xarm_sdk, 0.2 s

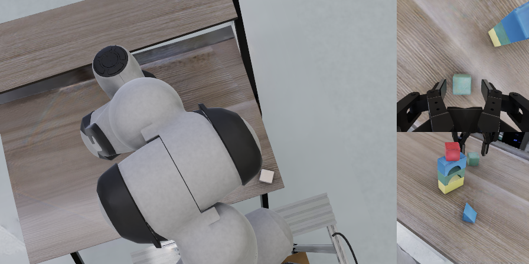R 388 73 46, -9 -8 -99, -72 69 1, 54. Camera 46 40 1364, 19 -6 -98, -29 -96 0
arm.set_servo_cartesian([388.1, 73.4, 45.7, 179.3, -6.8, -133.8])
arm.set_gripper_position(535)

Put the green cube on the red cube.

arm.set_servo_cartesian([391.6, 72.1, 26.6, 179.7, -5.9, -133.9])
arm.set_gripper_position(537)
